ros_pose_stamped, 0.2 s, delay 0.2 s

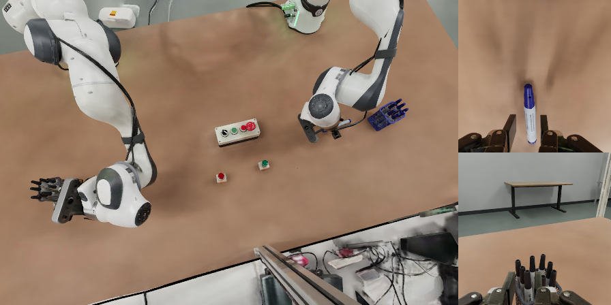R 620 -627 189, -41 -87 -27, -91 41 5, 25. L 572 415 49, -7 51 -86, -99 -12 1, 30. Camera 827 -93 951, -26 7 -96, 24 97 0
right_pose: {position: {x: 0.6203, y: -0.6265, z: 0.1888}, orientation: {x: 0.443, y: -0.662, z: 0.313, w: 0.518}}
right_gripper: {position: 0.0250}
left_pose: {position: {x: 0.5720, y: 0.4154, z: 0.0488}, orientation: {x: -0.722, y: 0.640, z: 0.201, w: 0.172}}
left_gripper: {position: 0.0299}

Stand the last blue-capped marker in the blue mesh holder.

right_pose: {position: {x: 0.6203, y: -0.6266, z: 0.1889}, orientation: {x: 0.442, y: -0.662, z: 0.313, w: 0.518}}
right_gripper: {position: 0.0251}
left_pose: {position: {x: 0.5709, y: 0.4259, z: 0.0307}, orientation: {x: -0.721, y: 0.641, z: 0.199, w: 0.174}}
left_gripper: {position: 0.0302}
